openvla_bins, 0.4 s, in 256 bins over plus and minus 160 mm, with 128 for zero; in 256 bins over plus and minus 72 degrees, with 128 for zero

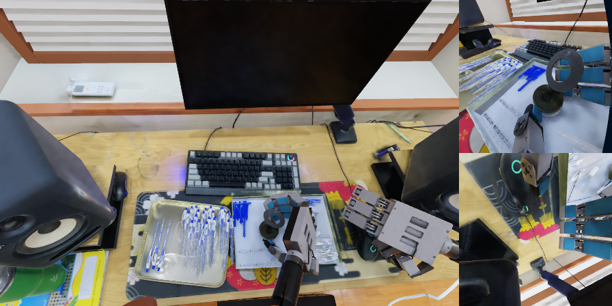R 386 202 638, 17 7 98, 52 84 -15, 42, tips -99 -61 139, -103 -117 138, -77 -133 135, -50 -149 131. L 124 233 669, -76 9 65, 26 -87 42, 45, tips -100 60 139, -108 129 141, -73 131 134, -44 142 127. Camera 722, 5 -49 -87

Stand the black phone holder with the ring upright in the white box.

128 128 128 128 128 128 77 128 128 128 128 128 128 128 128 128 128 128 128 128 126 125 128 128 128 131 127 126 129 123 136 130 117 146 134 118 146 136
